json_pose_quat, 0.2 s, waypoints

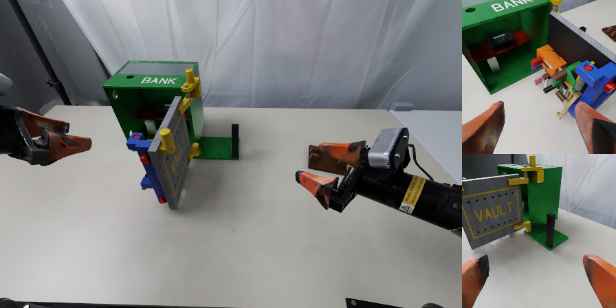R 258 -176 193, 68 70 -23, 72 -70 -2, 99. L 282 278 241, 66 -49 -57, -59 -80 0, 69. Camera -14 -12 481, 72 0 -70, 0 -100 0
{"right": {"position": [0.258, -0.176, 0.193], "rotation": [0.248, -0.725, -0.299, -0.568], "gripper": 0.099}, "left": {"position": [0.282, 0.278, 0.241], "rotation": [0.144, 0.840, -0.277, 0.443], "gripper": 0.069}}

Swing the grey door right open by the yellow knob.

{"right": {"position": [0.285, -0.177, 0.203], "rotation": [0.205, -0.724, -0.310, -0.581], "gripper": 0.060}, "left": {"gripper": 0.070}}
